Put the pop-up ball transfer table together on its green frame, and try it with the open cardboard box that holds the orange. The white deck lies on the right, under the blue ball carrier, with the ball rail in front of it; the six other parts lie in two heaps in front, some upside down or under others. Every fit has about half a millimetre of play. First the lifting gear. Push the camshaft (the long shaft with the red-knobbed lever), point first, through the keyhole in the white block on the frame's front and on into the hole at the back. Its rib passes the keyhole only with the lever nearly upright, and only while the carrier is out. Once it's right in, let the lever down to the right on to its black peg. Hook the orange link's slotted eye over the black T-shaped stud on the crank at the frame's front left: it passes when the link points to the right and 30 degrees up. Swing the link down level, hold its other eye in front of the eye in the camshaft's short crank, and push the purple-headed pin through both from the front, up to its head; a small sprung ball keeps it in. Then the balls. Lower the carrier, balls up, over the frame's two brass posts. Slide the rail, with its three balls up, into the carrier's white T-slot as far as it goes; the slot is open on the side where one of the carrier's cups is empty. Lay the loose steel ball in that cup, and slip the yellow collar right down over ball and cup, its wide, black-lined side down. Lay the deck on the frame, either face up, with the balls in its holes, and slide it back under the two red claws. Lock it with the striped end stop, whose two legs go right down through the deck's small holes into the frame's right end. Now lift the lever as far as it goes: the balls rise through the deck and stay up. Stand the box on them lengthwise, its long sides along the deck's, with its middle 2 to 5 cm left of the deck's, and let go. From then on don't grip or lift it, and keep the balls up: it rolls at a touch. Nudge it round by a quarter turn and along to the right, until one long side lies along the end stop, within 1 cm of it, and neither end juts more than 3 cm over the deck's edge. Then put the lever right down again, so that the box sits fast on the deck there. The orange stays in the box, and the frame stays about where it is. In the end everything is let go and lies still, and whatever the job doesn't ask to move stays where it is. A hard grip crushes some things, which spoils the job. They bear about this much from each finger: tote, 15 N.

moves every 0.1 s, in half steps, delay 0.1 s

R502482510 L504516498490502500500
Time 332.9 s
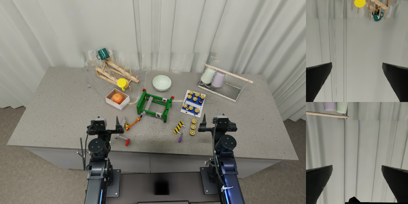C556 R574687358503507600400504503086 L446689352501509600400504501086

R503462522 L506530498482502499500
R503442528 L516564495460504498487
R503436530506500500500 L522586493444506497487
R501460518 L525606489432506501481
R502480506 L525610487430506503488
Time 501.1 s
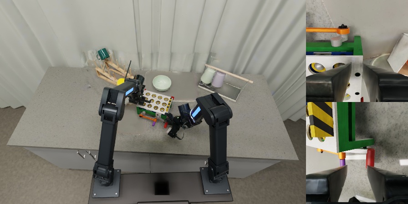C556 R521749377442576530572565476033 L477739403505599516405500532018

R492500500 L499522484494500500500
R494500500 L499522486492498500500
R496500498 L499520486492498500500
R496500498 L499522484492500500500
R496500498 L499522484494500500500
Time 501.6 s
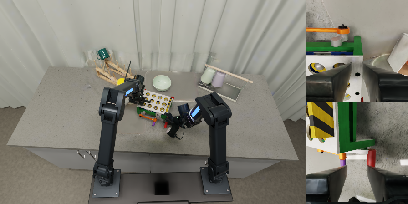C556 R520749377442575530572565476033 L477739403505599516405500532018

L499520486494500500500
L499522486492498500500
L499522484492498500500
L499522484494500500500
L499522486494500500500
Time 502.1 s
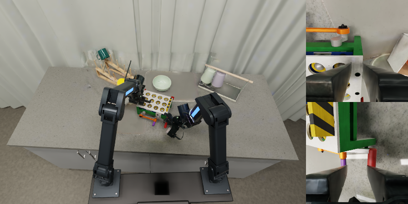C556 R520749377441575530572565476033 L477739403505598517405500532018

L499522486492500500500
L499522484492498500500
L499520484492498500500
L499522486494500500500
R504506496502500502500 L499522484494500500500
R508512494502500504500 L499520486494500500500
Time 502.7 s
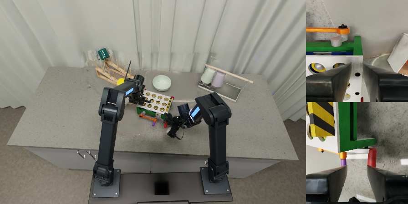C556 R519750377441575530572566477033 L477739403505598517405500532018

R517524487504500508500 L499520486492498500500
R523530485505500512500 L499522484492498500500
R519528489506500510500 L499522484492500500500
R508522498506500508500 L499522484492500500500
R496516506506500506500 L499520486494500500500
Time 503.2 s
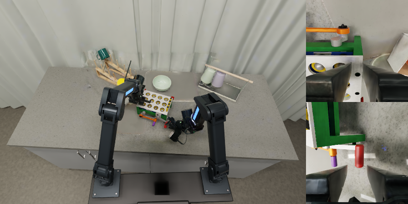C556 R522756374436570531567571478033 L477739403505598517405500532018

R490516508 L499522484492498500500
R483518511 L499522486492498500500
R479520511 L499522484492500500500
R482524509498502498495 L499522484494500500500
R483522511498504498495 L499522484494500500500
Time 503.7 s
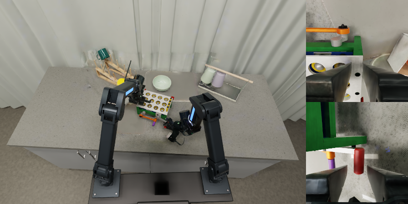C556 R519760376434568531565573480033 L477739403505599516405500532018

R490518510500504498494 L499522486494498500500
R496512506 L499522484492498500500
R500504506 L499522484492500500500
R500498506 L499522484492500500500
R500492504500502502500 L499522484492500500500
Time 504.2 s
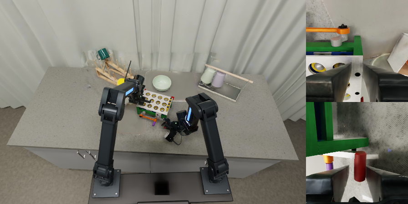C556 R516763377434568532565573480026 L477739403505598517405500532018

R500484502502500504500 L499522484492498500500
R502476502504500508500 L499520486492498500500
R504472502505500512500 L499520486492500500500
R502468504505500516500 L499522484494500500500
R502466504507498518500 L499522484494500500500
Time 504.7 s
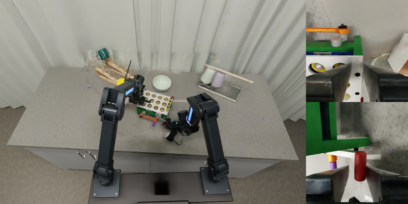C556 R517760377431565533562576480026 L477739403505598517405500532018

R502462504509498518500 L499522486494498500500
R500460506509498518500 L499522484492498500500
R498460508509498518500 L499522484492500500500
R498458508509498516500 L499522484492500500500
R496454510509498514500 L499522484492500500500
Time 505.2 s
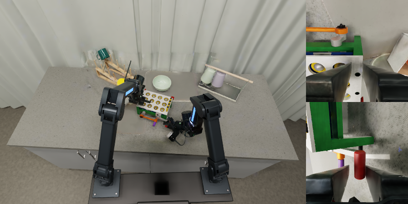C556 R518756376426558534554582481026 L477739403505598517405500532018

R494452510509498512500 L499522484492498500500
R491452512510496508500 L499522484492498500500
R489452512508496506500 L499520486492500500500
R485452513506496500500 L499522484492500500500
R483452513506496496500 L499520484494500500500
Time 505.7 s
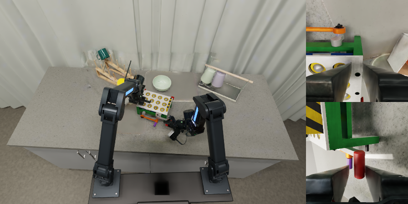C556 R519751376426557534554582480026 L477739403505598516405500532018

R481454515502496490500 L499522484494498500500
R479456515503496486500 L499522486492498500500
R479460515501496482500 L499522484492500500500
R479464515501496482500 L499522484492500500500
R483470513497498480500 L499522484492500500500
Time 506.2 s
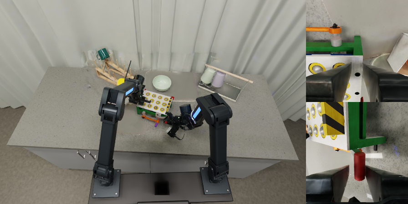C556 R516744378434569531565573478026 L477739403505598517405500532018

R489476512495500478500 L499522484492498500500
R492482510497500480500 L499522484492498500500
R494484508499500484500 L499522484492500500500
R494486508499500486500 L499522484492500500500
R494484510499500488500 L499522484492500500500
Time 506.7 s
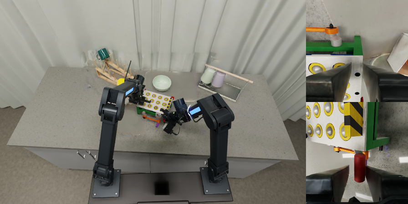C556 R514741379444578527574562475026 L477739403505598517405500532018

R494486510501500488500 L499522484492498500500
R492484510500500490500 L499522484492498500500
R494484510502500492500 L499520484494500500500
R494486510 L499520484492500500500
R496488508 L499522484492500500500
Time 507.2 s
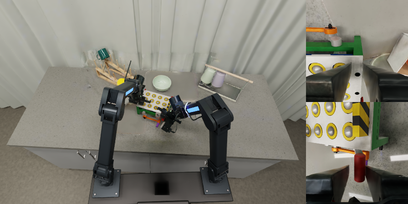C556 R513740379451583525579555474026 L477739403505598517405500532018

R496488508 L499522484492498500500
R498488508 L499522484492498500500
R496488508 L499522484492500500500
R498490508 L499522484492500500500
R498494506 L499520484494500500500
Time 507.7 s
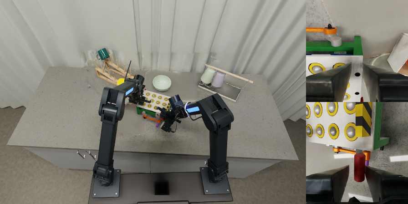C556 R513739380451583525579555474026 L477739403505598517405500532018

R500496506 L499520484492498500500
R500498504 L499522484492498500500
L499522484492500500500
L499522484492500500500
L499522484492500500500
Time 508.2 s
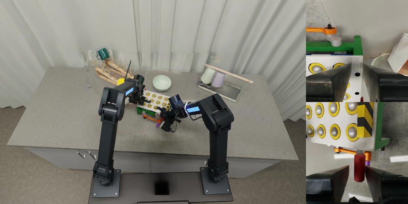C556 R513739380451583526579555474026 L477739403505598517405500532018

L499522484492498500500
R504496500500502498500 L501514486494498498500
R506494496 L501506488
R515488489 L498490492496498498500
R519482481496500498500 L498472496498496498500
R527470477496500498504 L480470503498480498500
R531462477498500498500 L461470516500464498500
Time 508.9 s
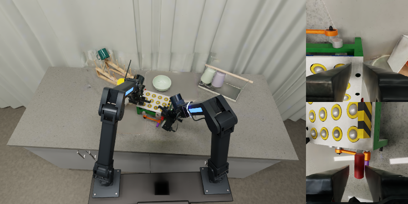C556 R515733380452583529579555474027 L476737402505599515404501529018

R539446488504502496500 L431490523498442498500
R546436494506506494500 L413506524496428500500
R552422509512510493500 L405518521494420500500
R553414515514514493500 L405520519496418500500
R553410523516516493500 L407518522498418500500
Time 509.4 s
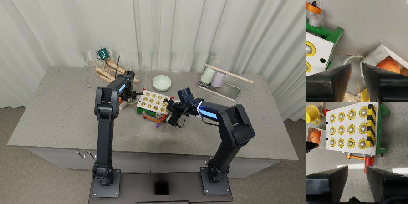C556 R523715383454579541578558477030 L461737408499599515401502483018

R553408523516516491500 L407518522498418502500
R555410525516516491500 L405518519498416502500
R555410525516518491500 L405518517498416502500
R551414523514518491500 L415522514498428504500
R547418522514516491500 L427526510498438504500
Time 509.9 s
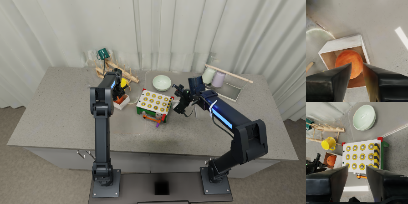C556 R534689392463570562577560478030 L440742415490599512429502429018

R537444514508512492500 L456524504498462504500
R530468507504510494500 L472520499498478502500
R516496499498504496500 L486508497498490502500
R510508496494502496500 L490502496498494502500
R506514494494500496500 L492500496
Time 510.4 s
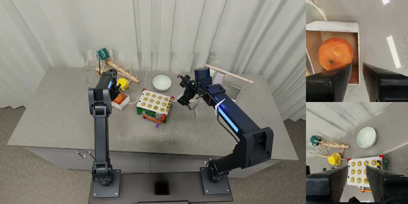C556 R540676396470564571577560478030 L433746416488599509447501415018

R504516494494500496500 L492500494
R504518494494502498500 L492500496
R504518494494502498500 L492502494
R504516496494500498500 L492502496
R502510498 L494502498
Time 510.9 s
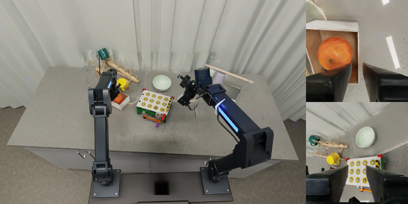C556 R540677395471565570577559477030 L433746416487599508448500415018

R502506498
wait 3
L498506500
L496512502
L494524504502500500500
L494532504
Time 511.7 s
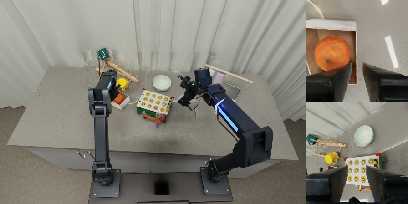C556 R540677395471566569578559477030 L432747416486599508448500414018

L496522504
L498522504
L498520504
L498520504
L498516504
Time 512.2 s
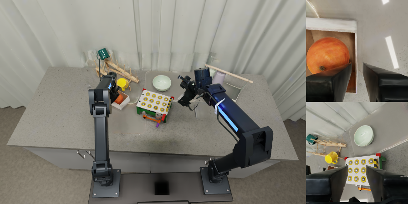C556 R540677395471566569578559477030 L431753416486599508449500414018

L498516504
L498516504
L498512504
L498510504
L498510504
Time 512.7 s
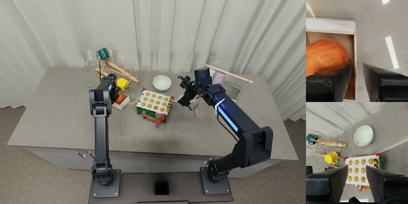C556 R540677395471566569578559477030 L431756416486599508449500414018

L500508504502502500487
L500502504502502500487
L500500502500502500495
hold
hold
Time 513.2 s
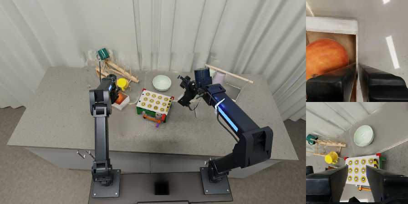C556 R540677395471566569578559477030 L430757417486599509449501414003

hold
hold
hold
hold
hold
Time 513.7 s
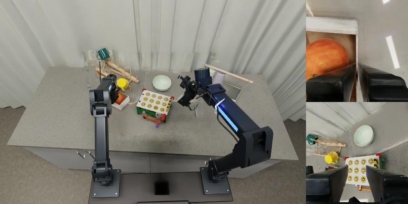C556 R540677395471566569578559477030 L430757417486599509448500415003

L502492500
L502484500
L500468500
L502450502
L504430500
L506420496504496500500
L511414485504494500500
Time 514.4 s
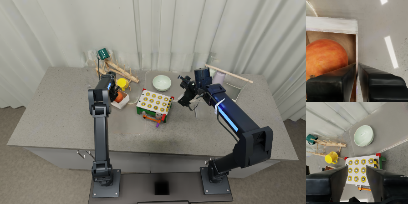C556 R540677395471566569578559477030 L430749416486599508448499415003

L515412477502490498500
L517410473500490498500
L517408471500488498500
L526416469500488498500
L534422470500488500500
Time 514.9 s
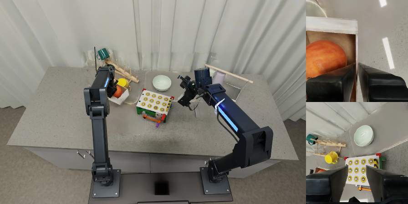C556 R540677395471566569578559477030 L433730410486599507453500412003

L553446475500490500500
L569464477500492500500
L551484486
L551490490502494500500
L557492491504492500500
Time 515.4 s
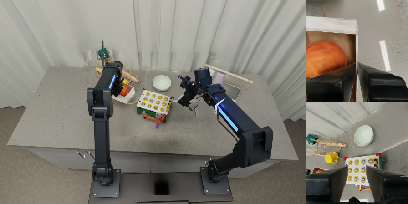C556 R540677395471566569578559477030 L445721405486599505458499409003

L556490493504494500500
L566490493504494498500
L567490491502492500500
L556490493502494500500
L563492491502494500500
